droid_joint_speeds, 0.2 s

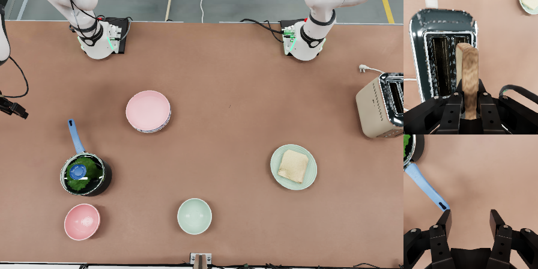R joints -22 -7 7 -128 1 121 -1, 488 -648 271, 0 1 -100, -24 -97 0, 55. L joints 7 -4 39 -119 -13 101 50, 364 820 297, 1 -38 -93, -2 -93 38, 16. Camera 834 9 1055, -33 0 -94, -1 100 0

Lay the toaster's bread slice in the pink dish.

[0.00, 0.00, 0.00, 0.00, 0.00, 0.00, 0.00, 0.37, 0.00, -0.01, 0.00, -0.01, 0.00, 0.01, 0.01, 0.82]
